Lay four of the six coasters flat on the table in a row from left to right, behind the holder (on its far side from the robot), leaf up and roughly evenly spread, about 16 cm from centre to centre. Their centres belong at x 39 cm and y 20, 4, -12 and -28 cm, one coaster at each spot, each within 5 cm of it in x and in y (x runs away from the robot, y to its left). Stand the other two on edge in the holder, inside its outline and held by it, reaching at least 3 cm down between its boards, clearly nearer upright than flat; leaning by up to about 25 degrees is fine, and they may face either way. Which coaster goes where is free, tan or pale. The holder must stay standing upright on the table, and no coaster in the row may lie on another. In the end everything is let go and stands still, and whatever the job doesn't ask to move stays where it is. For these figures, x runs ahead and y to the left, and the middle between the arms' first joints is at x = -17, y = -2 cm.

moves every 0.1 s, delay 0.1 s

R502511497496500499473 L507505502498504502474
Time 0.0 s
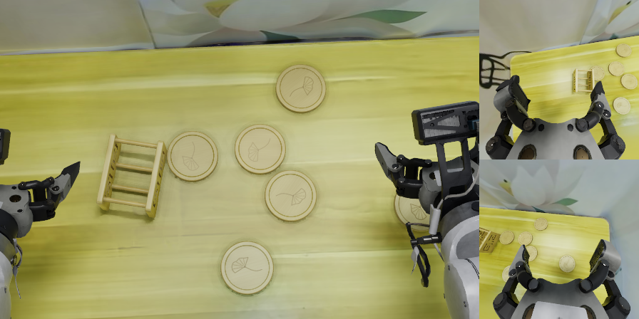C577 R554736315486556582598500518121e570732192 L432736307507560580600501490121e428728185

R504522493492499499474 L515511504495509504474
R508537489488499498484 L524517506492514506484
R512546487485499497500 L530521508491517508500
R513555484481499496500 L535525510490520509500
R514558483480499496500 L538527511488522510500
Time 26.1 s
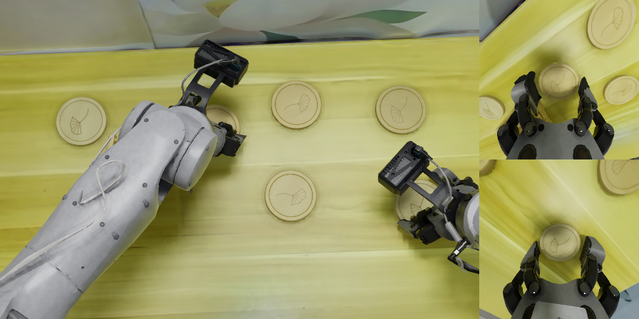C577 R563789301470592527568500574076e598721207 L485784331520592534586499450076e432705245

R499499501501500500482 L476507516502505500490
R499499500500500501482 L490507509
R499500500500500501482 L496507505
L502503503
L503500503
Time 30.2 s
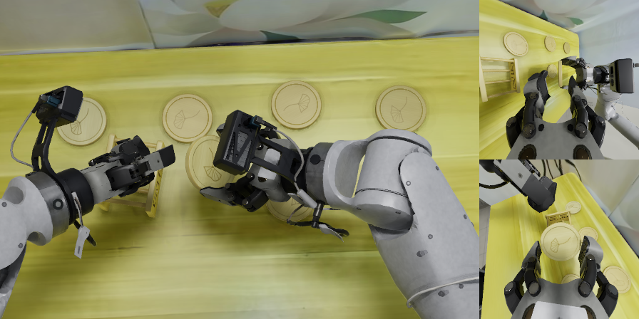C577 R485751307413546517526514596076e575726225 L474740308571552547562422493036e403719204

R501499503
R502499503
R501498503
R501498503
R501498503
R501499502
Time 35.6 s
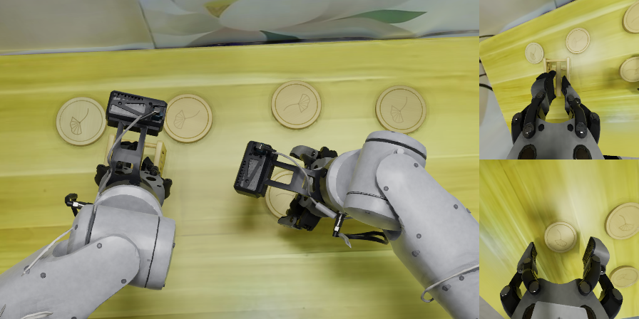C577 R515781304462592512531500595094e585718232 L464758310493584555597517485009e403707230

L499515500496499501491
L500518500495500501491
L501519501496500501491
L501519501496499500491
L501517499496499500491
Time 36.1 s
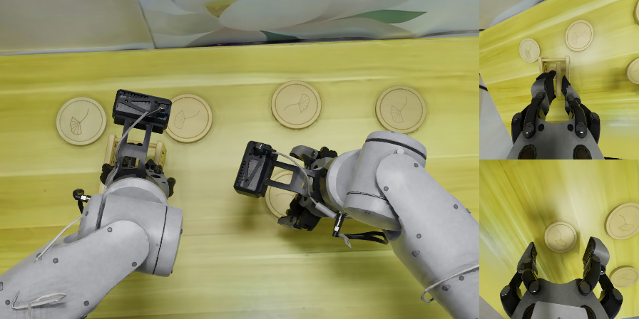C577 R515781304462592512531500595094e585718232 L464766310492587549597518485009e407709231

L500514499497500501491
L500510499e506506497
L500508498498500500491e505505496
L500505498
L499503499
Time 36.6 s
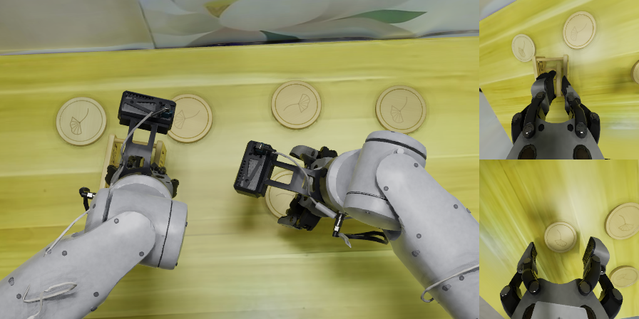C577 R515781304462592512531500595094e585718232 L464769310491588546597518484009e409711230

L500502499
L500502499
L500502499
L499502499
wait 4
R499508500 L500500500500500500519
R498516500 L500501500500500500519
R498519498 L501494500501500500519
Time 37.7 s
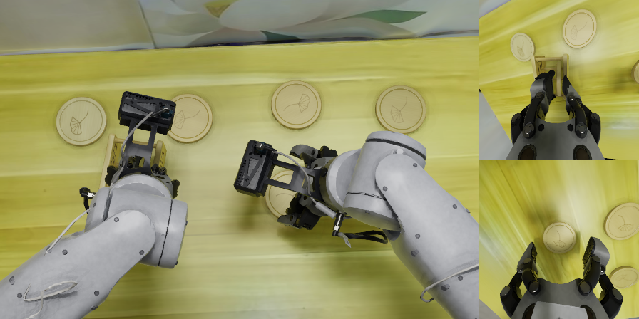C577 R515783305462591513531499595094e585719232 L464770310491588546597518484025e409711230

R497518496 L503488499503500499507
R498513496 L504478501506501499507
R498510495 L503474501506501499505
R499507496499499501464 L503478500503500491500
R499505495499499500464 L503482501500499483500
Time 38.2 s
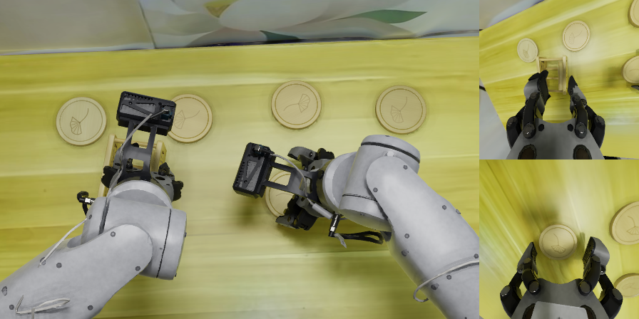C577 R515788305461591513531500595082e583719232 L467761310498586551598512484035e406710228

R500504496499499500476 L501483500498498477500
R500504496499499500486 L503480499498498474500
R500504496499500500486 L503480499498497473500
R500504496499500499486 L504480498497497472500e501515469
R500504496 L504481498497497472500e506516470
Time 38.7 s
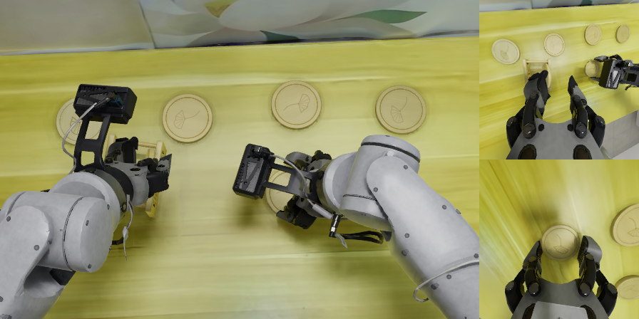C577 R515788305461591513530500595072e583719232 L470751309537580548593465487035e402714216

R500504496 L505481499497496472500
R500504496 L504483499497497475500
R500504496 L504485499498497477500
R500504497 L503489499498498482500
R500504497 L502492499498498486500
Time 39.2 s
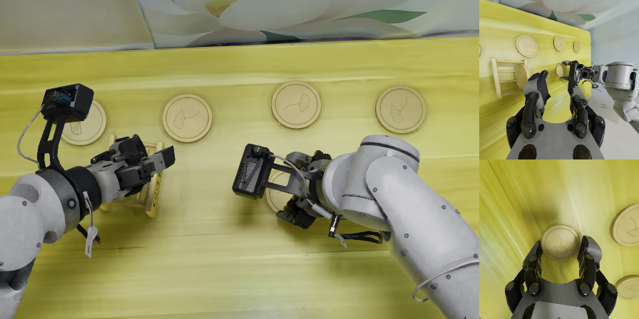C577 R514788305461591513530500595072e583719232 L473742308566558547569428492035e405720205

R500504497 L501494500499499491500
R500504496 L501497500499499494500
R501504496
R501504497
R500504497
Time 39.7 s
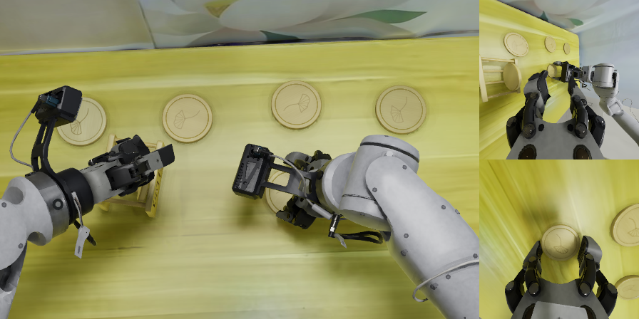C577 R514788305461591513530500595072e583719232 L474740308571552548562422493035e408721203

R500504496
R501504496
R501504497
R500504497
R500504496
R501496497
R501488497
R495477500501500506490
R490470503502500512490
R481464504503501517490
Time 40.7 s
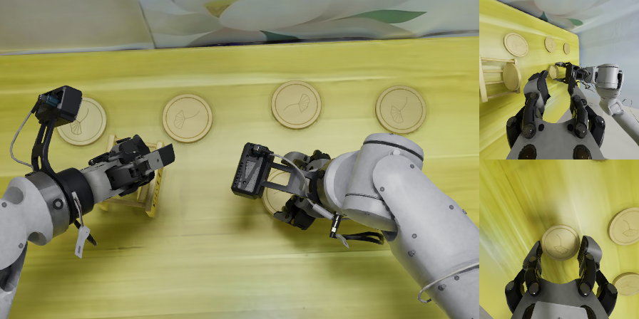C577 R512780304454588512530502596072e585719231 L474740308571552548562422493035e408721203

R472459505503501521490
R467458505503500523490
R466461506503500522490
R466465505502500520490
R467468504502500519490
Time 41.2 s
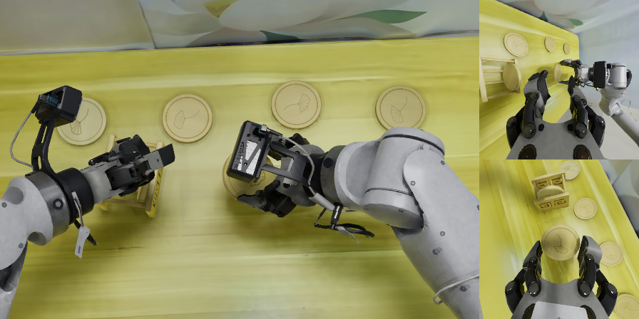C577 R495759307424563516528509596072e585720229 L474740308571552548562422493035e408721203

R474476503501501515490
R479482501501500511490
R486488501501500508490
R491492501500500505490
R496497500e503497502
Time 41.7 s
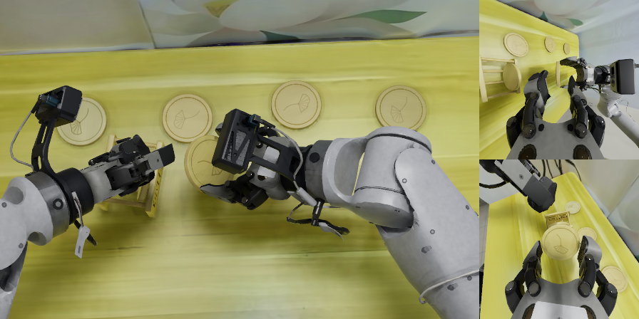C577 R486751308414548517527513596072e581722229 L474740308571552548562422493035e408721203

R498498500e505497502
R501499501
R501497503
R501497502
R501497502
